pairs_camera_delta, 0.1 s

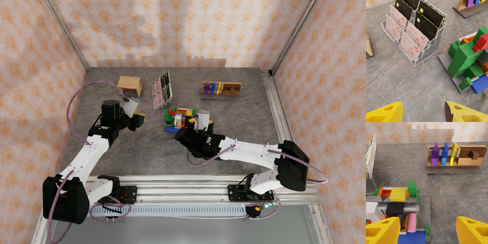R 77 0 871, 9 -59 80, 100 7 -7, 52. L -204 -36 913, 41 -32 85, 86 45 -25, 38. Camera 953, 1 -49 -87

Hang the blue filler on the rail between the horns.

R: position x=+25 y=-36 z=-38 rotation rx=-7.0 ry=-0.3 rz=-4.6 grip=-5 | L: position x=+0 y=+0 z=+0 grip=+1
